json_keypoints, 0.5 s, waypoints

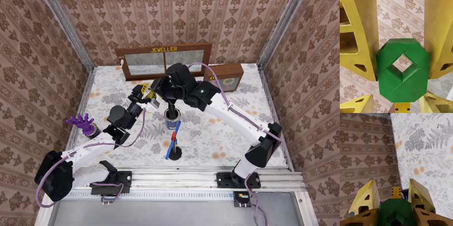R 292 66 344, 48 69 -53, -13 -54 -83, 28. L 314 98 325, 83 -51 21, -13 -55 -82, 38. Camera -172 -22 947, 50 4 -86, 2 -100 -4
{"right": {"points": [234.3, -16.7, 408.4, 295.7, 79.4, 364.1, 289.3, 53.4, 324.5]}, "left": {"points": [214.2, 159.4, 300.3, 310.4, 82.0, 301.3, 318.2, 114.0, 349.0]}}

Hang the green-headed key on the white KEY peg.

{"right": {"points": [234.8, -16.9, 408.9, 294.8, 71.5, 353.3, 292.1, 60.7, 336.7]}, "left": {"points": [214.7, 159.4, 300.3, 313.3, 92.3, 317.0, 315.9, 103.3, 333.5]}}
